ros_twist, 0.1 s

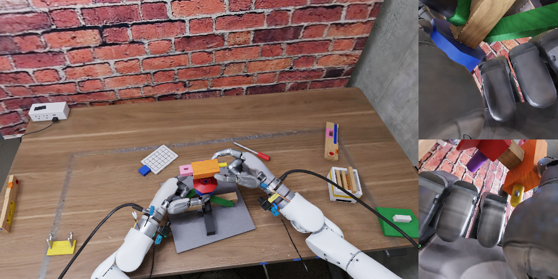R 489 -21 211, -3 100 0, -100 -3 3, 41, tips -61 -140 232, -58 -192 232, -26 -147 133, -5 -150 127, 11 -158 120. L 490 12 115, 1 -96 -26, 100 1 -1, 59, tips -80 134 218, -80 206 218, -34 149 119, -14 153 120, 4 157 115. Camera 41 66 873, 64 -10 -76, -15 -99 0

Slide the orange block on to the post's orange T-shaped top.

right_twist: {linear: {x: 0.015, y: 0.000, z: 0.000}, angular: {x: 0.00, y: 0.00, z: 0.00}}
right_gripper: {position: 0.000}
right_thumb: {thumb_x: 0.000, thumb_y: 0.000, thumb_z: 0.000}
right_index: {index_x: 0.000, index_y: 0.000, index_z: 0.000}
right_middle: {middle_x: 0.000, middle_y: 0.000, middle_z: 0.000}
right_ring: {ring_x: 0.000, ring_y: 0.000, ring_z: 0.000}
right_little: {little_x: 0.000, little_y: 0.000, little_z: 0.000}
left_twist: {linear: {x: 0.000, y: 0.000, z: 0.000}, angular: {x: 0.00, y: 0.00, z: 0.00}}
left_gripper: {position: 0.017}
left_thumb: {thumb_x: 0.000, thumb_y: 0.000, thumb_z: 0.000}
left_index: {index_x: 0.000, index_y: 0.000, index_z: 0.000}
left_middle: {middle_x: 0.000, middle_y: 0.000, middle_z: 0.000}
left_ring: {ring_x: 0.000, ring_y: 0.000, ring_z: 0.000}
left_little: {little_x: 0.000, little_y: 0.000, little_z: 0.000}
